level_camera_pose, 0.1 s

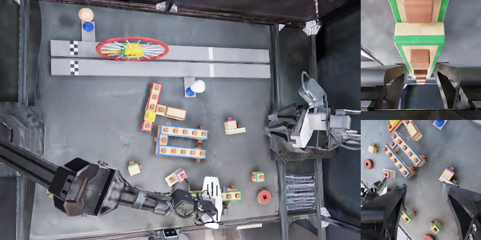R 424 630 41, -56 83 8, 68 40 61, 50. L 388 827 -191, 71 71 1, 0 -1 100, 31. Camera 870, 27 96 7, 96 -27 0
R606658260444583508568540561050 L597707202571571501500499600031

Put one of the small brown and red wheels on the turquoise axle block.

L597704202571571501500499600000
